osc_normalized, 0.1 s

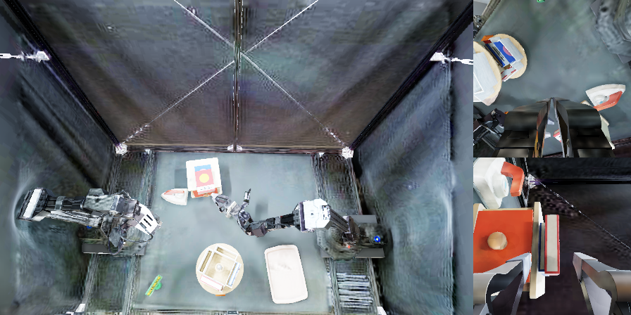R 137 88 132, 65 76 -1, 2 0 100, 43. L -12 274 282, -5 -30 -95, 61 75 -27, 0. Camera -224 9 1256, 44 -1 -90, 1 -100 2

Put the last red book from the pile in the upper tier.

[-0.002, 0.000, 0.000, 0.002, -0.001, 0.006, -0.45, 0.000, 0.000, 0.000, 0.000, 0.000, 0.000, 1.00]
